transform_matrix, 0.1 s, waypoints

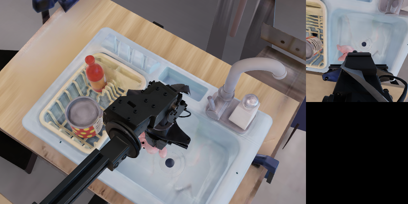R 288 -25 140, -1 1 -100, 16 -99 -1, 1. Camera 110 -136 738, 35 24 -91, 56 -83 0
matrix: 0.987 0.163 -0.009 0.288 0.163 -0.987 0.008 -0.025 -0.007 -0.009 -1.000 0.140; gripper: 0.001

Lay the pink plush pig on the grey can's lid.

matrix: 0.984 0.177 -0.011 0.281 0.177 -0.984 0.006 0.027 -0.010 -0.008 -1.000 0.147; gripper: 0.000
